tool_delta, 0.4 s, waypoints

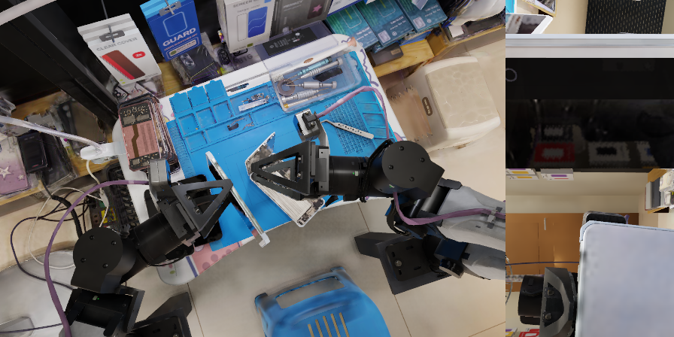R 13 503 73, -100 4 4, 4 100 0, 89. L -44 532 45, 82 13 55, 7 -99 13, 78. Camera 745, 0 99 16, 100 0 0

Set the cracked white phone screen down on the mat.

R494499501503496502501 L499528495487502506485
